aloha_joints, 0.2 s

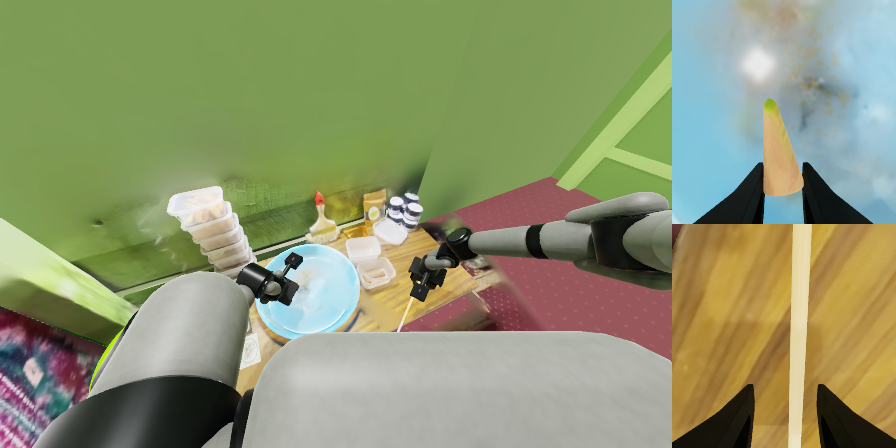R joints -51 38 -87 -69 -39 -18 -40, 428 -222 340, -1 0 -100, 54 84 -1, 32. L joints 19 46 -8 -129 17 66 -12, 399 216 353, 33 -17 -93, -47 -88 -1, 19. Torso joints 273. Base. Camera 64 59 1004, 71 1 -71, 0 -100 -1
[0.340, 0.796, -0.135, -2.260, 0.290, 1.145, -0.217, 0.21, -0.890, 0.670, -1.524, -1.200, -0.674, -0.308, -0.691, 0.35, 0.273, 0.000, 0.000, 0.000]

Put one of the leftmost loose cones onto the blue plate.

[0.338, 0.796, -0.145, -2.241, 0.290, 1.130, -0.217, 0.18, -0.879, 0.661, -1.524, -1.183, -0.683, -0.308, -0.684, 0.36, 0.273, 0.000, 0.000, 0.000]
